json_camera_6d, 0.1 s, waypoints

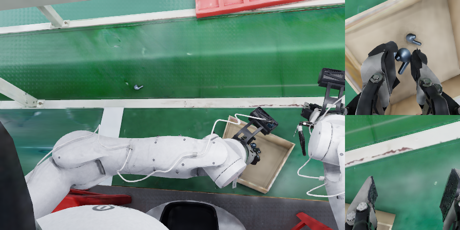R 413 -18 688, 37 -33 87, 93 23 -30, 80. L 238 97 747, 57 -1 82, 61 67 -41, 15. Camera 856, -21 -36 -91
{"right": {"position": [0.413, -0.018, 0.688], "rotation": [0.097, -0.917, -0.388, 0.926, 0.227, -0.303], "gripper": 0.080}, "left": {"position": [0.238, 0.097, 0.747], "rotation": [0.548, -0.741, -0.388, 0.615, 0.672, -0.414], "gripper": 0.015}}

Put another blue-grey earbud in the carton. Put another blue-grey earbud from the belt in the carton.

{"right": {"position": [0.416, -0.016, 0.688], "rotation": [0.097, -0.917, -0.386, 0.925, 0.226, -0.304], "gripper": 0.080}, "left": {"position": [0.251, 0.113, 0.785], "rotation": [0.552, -0.743, -0.378, 0.617, 0.669, -0.415], "gripper": 0.000}}
